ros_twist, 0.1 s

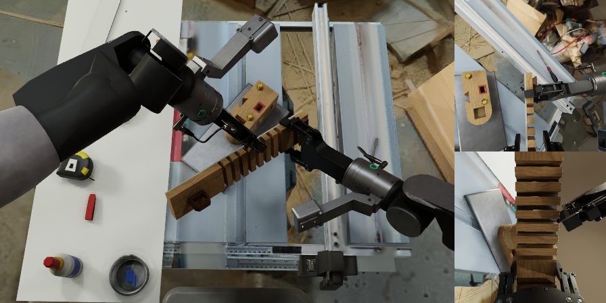R 469 -78 135, 61 70 -37, 43 10 90, 60. L 443 -6 188, -5 -51 -86, -70 -60 39, 38. Camera 172 32 909, 33 0 -95, 1 -100 0

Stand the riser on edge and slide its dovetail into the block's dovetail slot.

right_twist: {linear: {x: 0.000, y: 0.000, z: 0.000}, angular: {x: 0.00, y: 0.00, z: 0.00}}
right_gripper: {position: 0.019}
left_twist: {linear: {x: -0.004, y: -0.006, z: -0.015}, angular: {x: 0.00, y: 0.00, z: 0.00}}
left_gripper: {position: 0.037}
